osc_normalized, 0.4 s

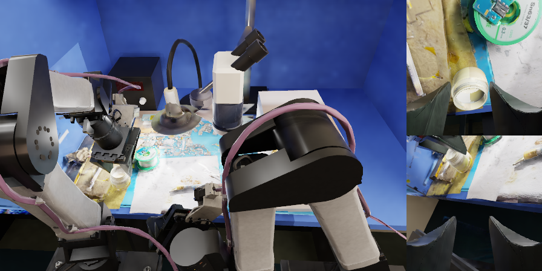R 92 132 44, 83 54 -11, 37 -68 -63, 40. L 235 260 48, 36 -6 -93, -14 -99 1, 47. Camera -246 -7 557, 77 9 -63, 8 -100 -4

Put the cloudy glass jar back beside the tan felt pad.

[0.000, 0.000, 0.000, 0.000, 0.000, 0.000, 0.08, 0.247, 0.246, 0.048, -0.002, -0.002, 0.007, 0.08]
